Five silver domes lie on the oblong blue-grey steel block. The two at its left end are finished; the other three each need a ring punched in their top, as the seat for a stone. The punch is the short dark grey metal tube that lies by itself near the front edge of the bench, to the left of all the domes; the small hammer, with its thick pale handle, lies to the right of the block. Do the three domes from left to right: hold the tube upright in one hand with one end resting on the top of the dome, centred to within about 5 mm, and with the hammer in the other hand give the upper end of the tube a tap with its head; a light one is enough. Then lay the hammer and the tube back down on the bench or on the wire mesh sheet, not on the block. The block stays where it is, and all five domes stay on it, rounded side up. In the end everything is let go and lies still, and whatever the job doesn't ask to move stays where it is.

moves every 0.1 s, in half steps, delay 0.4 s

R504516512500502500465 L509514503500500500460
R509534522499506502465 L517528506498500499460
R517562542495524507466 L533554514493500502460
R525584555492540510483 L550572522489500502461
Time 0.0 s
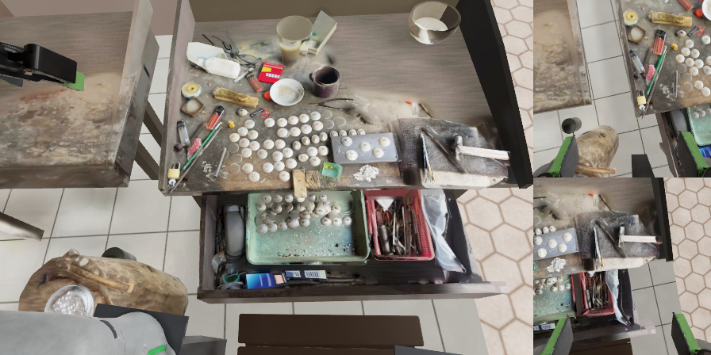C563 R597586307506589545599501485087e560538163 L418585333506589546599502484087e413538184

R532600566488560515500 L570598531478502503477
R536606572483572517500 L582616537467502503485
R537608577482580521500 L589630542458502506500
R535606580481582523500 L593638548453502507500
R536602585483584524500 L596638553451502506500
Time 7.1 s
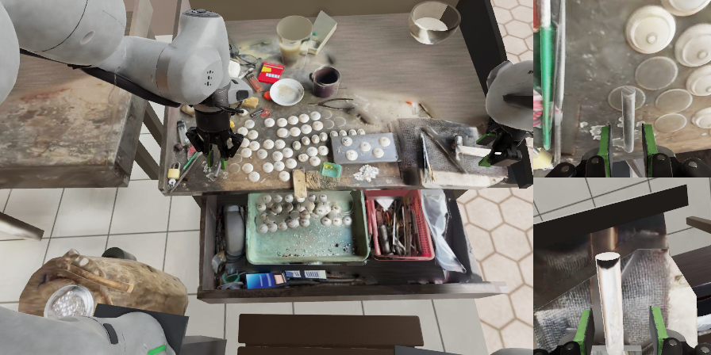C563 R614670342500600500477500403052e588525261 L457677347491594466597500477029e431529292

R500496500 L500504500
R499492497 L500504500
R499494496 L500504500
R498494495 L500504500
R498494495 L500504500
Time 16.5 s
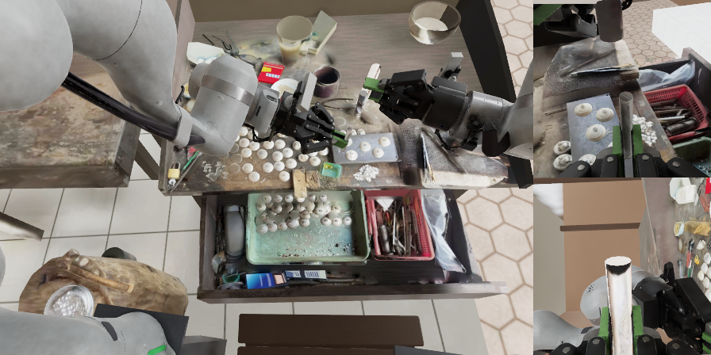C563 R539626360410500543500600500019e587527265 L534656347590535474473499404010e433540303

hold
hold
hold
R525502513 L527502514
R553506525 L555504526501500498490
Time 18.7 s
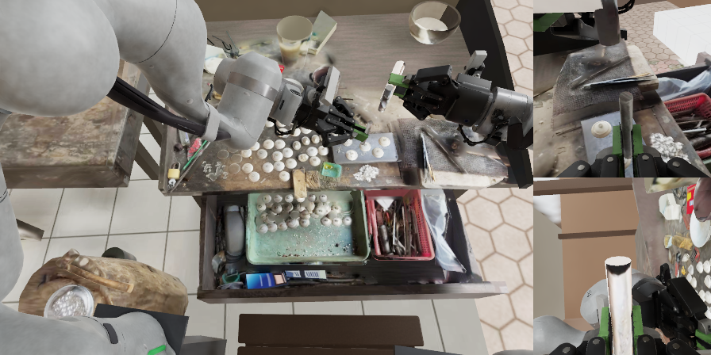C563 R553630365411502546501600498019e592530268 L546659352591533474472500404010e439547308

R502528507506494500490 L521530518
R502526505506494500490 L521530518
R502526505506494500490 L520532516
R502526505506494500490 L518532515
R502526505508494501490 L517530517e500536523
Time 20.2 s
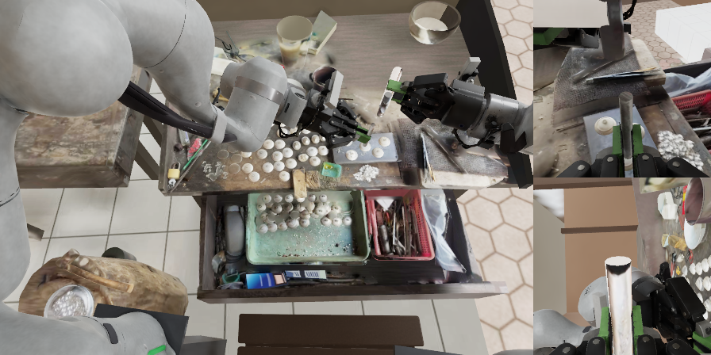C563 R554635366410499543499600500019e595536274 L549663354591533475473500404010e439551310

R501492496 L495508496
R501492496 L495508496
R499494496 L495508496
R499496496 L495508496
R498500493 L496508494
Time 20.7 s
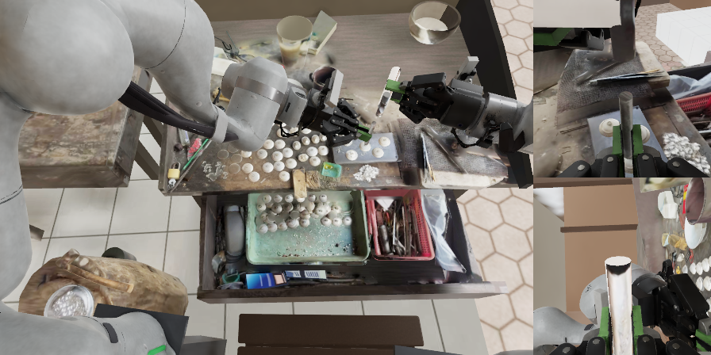C563 R554635366410499543499600500019e595536274 L549663355591532475473500404010e439553312

R498502493 L495508496
R499502496 L496508494
L496508494
L495508496
L496508494
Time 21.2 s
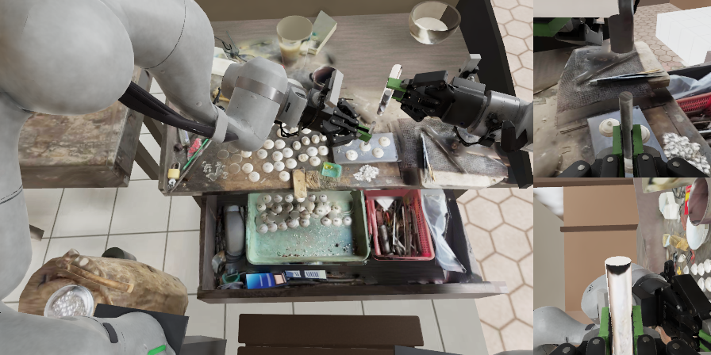C563 R554634366410499543500600501019e594535273 L549663355591532475473500404010e439553312

L496508494
R499502508 L495508496
R500504513 L495508496
R500506513 L496508494
R498506512 L496508494
R498506512 L495508496
R498506512 L495508496
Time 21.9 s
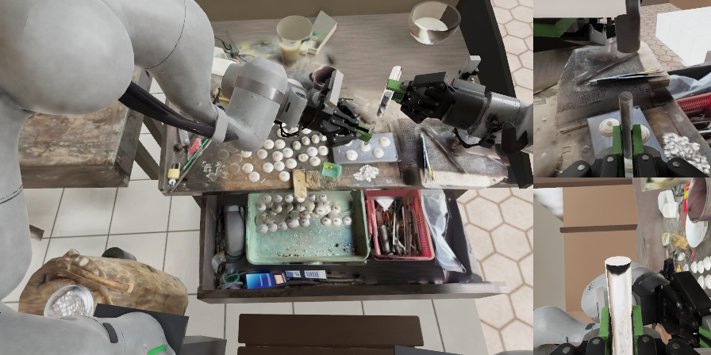C563 R554634366410500543500600500019e594535273 L549663355591532475473500404010e439553312

R498504512 L496508494
R498504512 L496508494
R498504512 L495508496
R500504513 L495508496
R500504511 L496508494
R501504509 L496508494
R502506507 L495508496
R500506506 L495508496
R501506504 L496508494
R499506504 L496508494
L495508496
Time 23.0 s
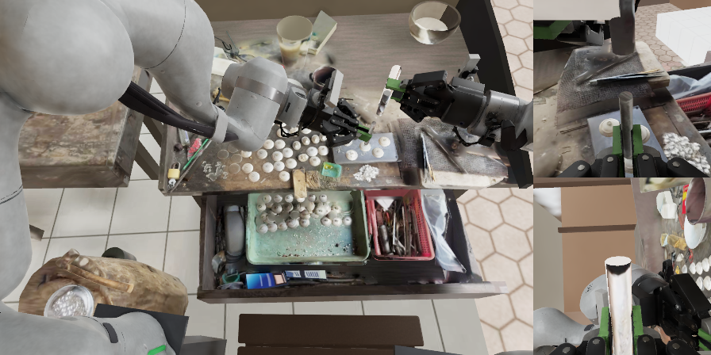C563 R553634366410501543501600500019e594535273 L549663355591532475473500404010e439553312

L495508496
L496508494
R502494501 L496508494
R502494501 L495508496
R503496499 L495508496
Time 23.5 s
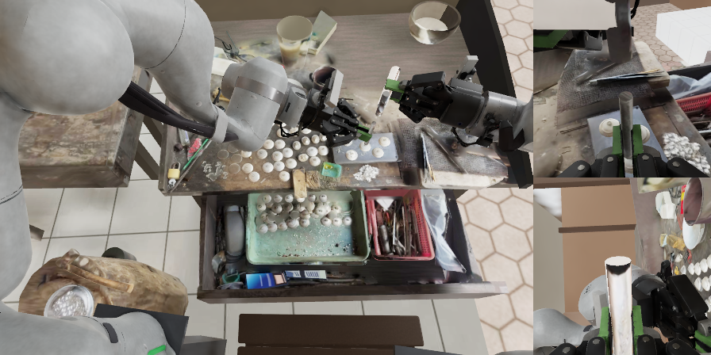C563 R553636367410500543500600499019e595536274 L549663355591532475473500404010e439553312

R501496498 L496508494
R501496498 L495508496
R501496498 L495508496
R501496498 L496508494
R501496496 L496508494
R501496496 L495508496
R501496496 L495508496
R501548496 L495508496
R501600496 L496508494
R501598498 L496508494
R504582501 L495508496
R506494506 L495508496
R506420506 L495508496
R504396506501500492490 L496508494
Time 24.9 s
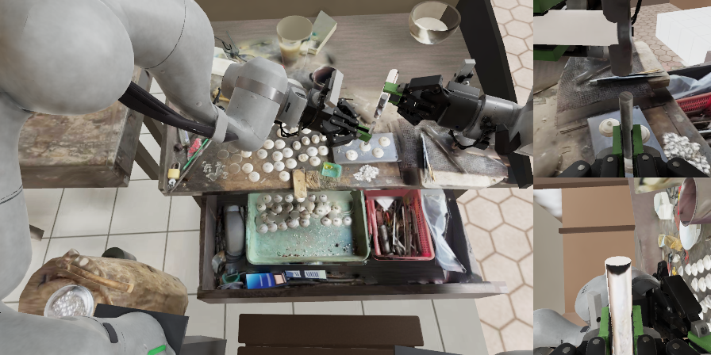C563 R553641366410500543500600499019e595538275 L549663355591532475473500404010e439553312

R502382501498500493490 L496508494
R499406491498500495490 L496486494
R498438482495502496490 L496464494
R497474480495502496490 L496452494
R498496482492502497490 L496440494
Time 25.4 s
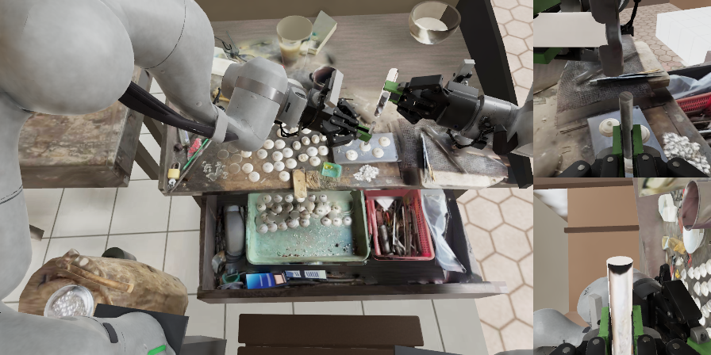C563 R554633369410497543498600502019e595538275 L549663355591532475473500404010e439553311

R500506487492502497490 L496440494
R501506492494502498490 L496444492
R502504494494502498490 L495452490
R502504494494502498490 L496458488
R502502494 L496462488
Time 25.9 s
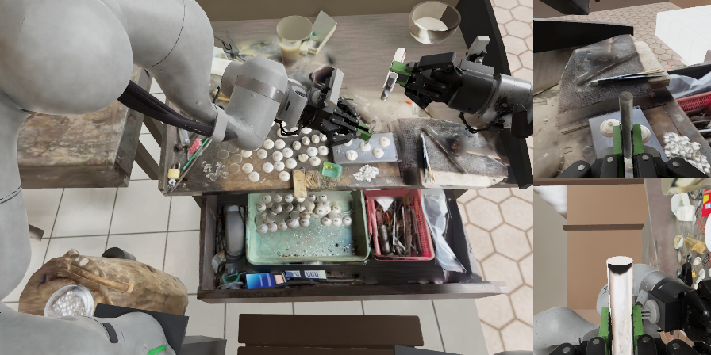C563 R553625368410498543499600502019e592531269 L549662355591533475473501404010e439552311

R500498494 L498468493
R499496496 L499476497
R499494497 L499488502
R498496499 L501496503
L503502503
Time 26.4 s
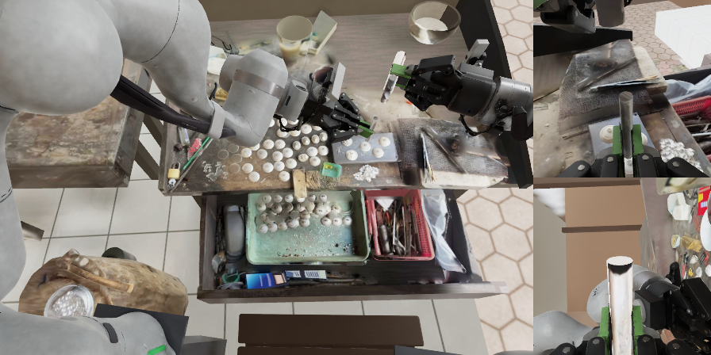C563 R554626367410499543499600500019e592531269 L549658354591534474473500404010e438549309

L505502504
L505502504
L505502504
L505502504
L504504506
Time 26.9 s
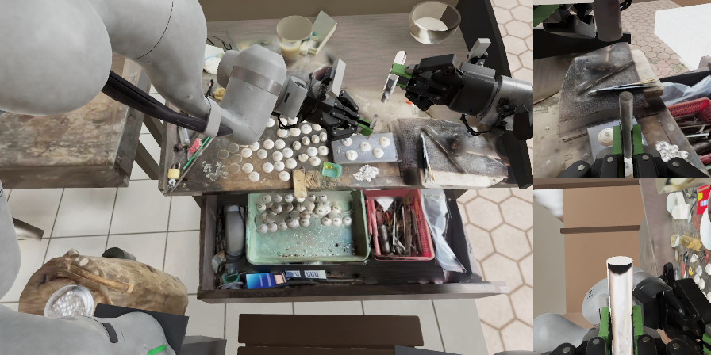C563 R553625367410500543500600500019e592530268 L548655354590534474473500404010e438546307

L504504506
L505504504
L505504504
L504504506
L504502506
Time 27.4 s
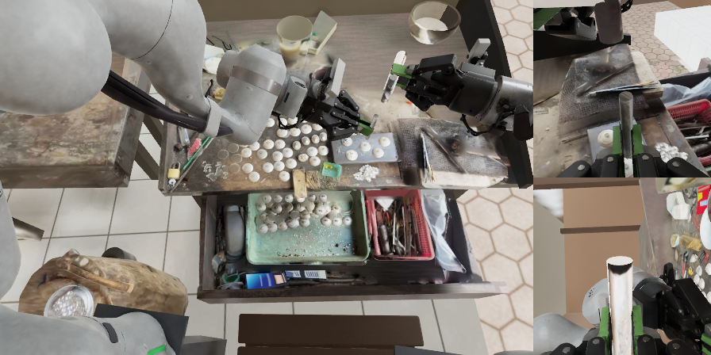C563 R553625367410500543500600500019e592530268 L548655354591534474473499404010e438546307

L504500506
L503500503
hold
hold
hold
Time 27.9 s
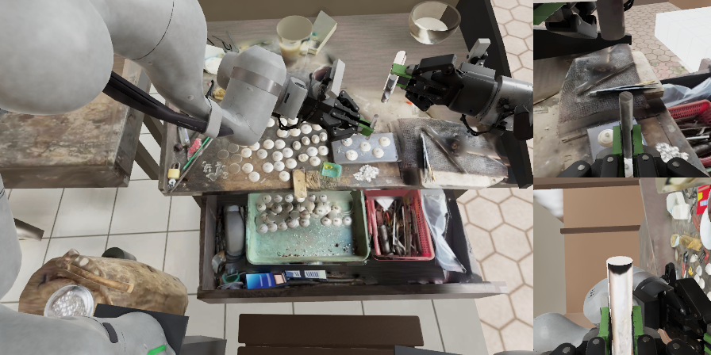C563 R553625367410500543500600500019e592530268 L548656354591533474473499404010e438547308

hold
R515508488 L515504488
R529512476 L531506479
R537522466 L542516472
R539528461 L542524472
R530526462 L533528480
R515524469504494499490 L520532492
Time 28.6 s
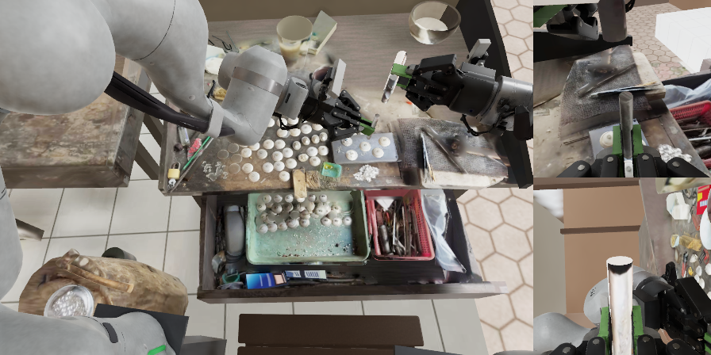C563 R554625367410500544500600499019e592530268 L550655354591532474473500404010e438547308

R504522476504494499490 L510534501
R497516480505492498490 L504528506
R496514482505492498490 L502526505
R497514484505492498490 L502522505
R497516484505492498490 L502520505
